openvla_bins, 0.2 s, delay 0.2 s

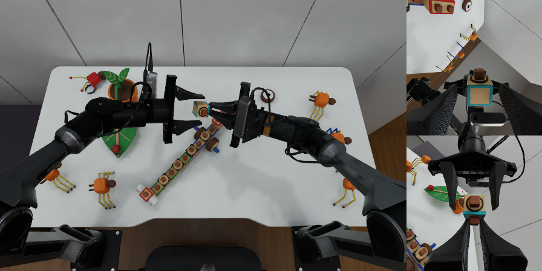R 26 -65 651, -90 -28 33, 11 -89 -44, 13. L -13 -62 636, 93 -5 37, 12 -90 -41, 61. Camera 854, 1 -38 -93

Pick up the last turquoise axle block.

128 128 128 128 128 128 0 128 129 128 127 128 128 54
